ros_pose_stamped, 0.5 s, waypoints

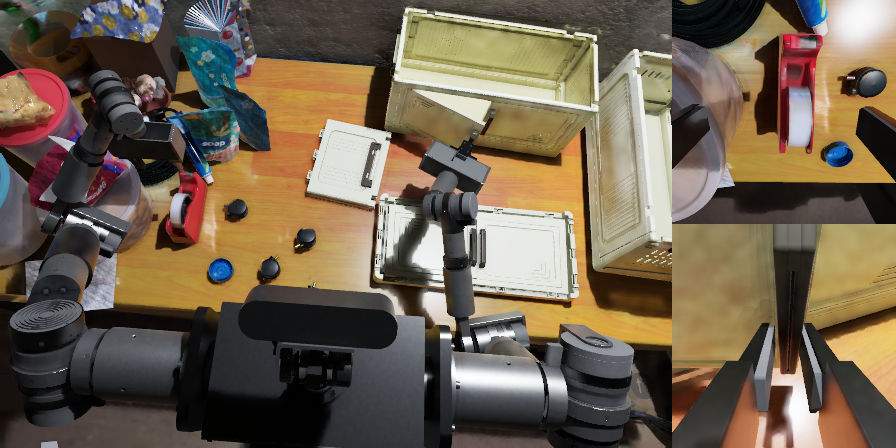R 609 -322 131, 79 -39 -47, -45 -90 0, 13. L 457 408 208, -1 -1 -100, -1 -100 1, 80. Camera -45 -16 1236, 35 1 -93, 7 -100 2
right_pose: {position: {x: 0.6092, y: -0.3220, z: 0.1308}, orientation: {x: 0.835, y: -0.196, z: 0.500, w: 0.118}}
right_gripper: {position: 0.0129}
left_pose: {position: {x: 0.4567, y: 0.4084, z: 0.2080}, orientation: {x: 1.000, y: -0.003, z: -0.003, w: 0.006}}
left_gripper: {position: 0.0800}

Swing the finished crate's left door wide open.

right_pose: {position: {x: 0.6027, y: -0.3161, z: 0.1308}, orientation: {x: 0.833, y: -0.207, z: 0.498, w: 0.125}}
right_gripper: {position: 0.0097}
left_pose: {position: {x: 0.4567, y: 0.4083, z: 0.2081}, orientation: {x: 1.000, y: -0.002, z: -0.003, w: 0.006}}
